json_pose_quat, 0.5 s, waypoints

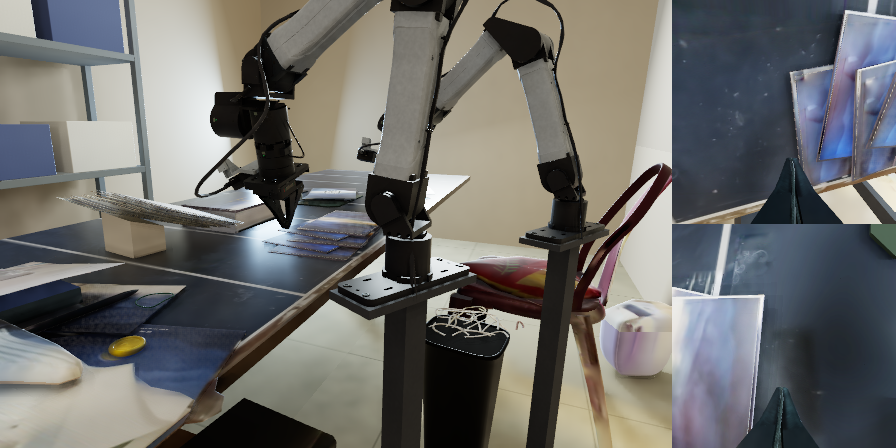R 411 -73 56, 35 46 -81, 55 -81 -22, 0. L 233 290 70, 14 -20 -97, 43 -87 24, 0. Camera -390 647 230, 78 -59 -23, -60 -80 0
{"right": {"position": [0.411, -0.073, 0.056], "rotation": [0.186, -0.919, -0.249, -0.243], "gripper": 0.000}, "left": {"position": [0.233, 0.290, 0.070], "rotation": [0.113, 0.966, 0.230, 0.045], "gripper": 0.000}}

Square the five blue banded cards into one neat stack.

{"right": {"position": [0.423, -0.056, 0.054], "rotation": [0.200, -0.906, -0.268, -0.259]}, "left": {"position": [0.228, 0.286, 0.059], "rotation": [0.133, 0.959, 0.249, 0.028]}}
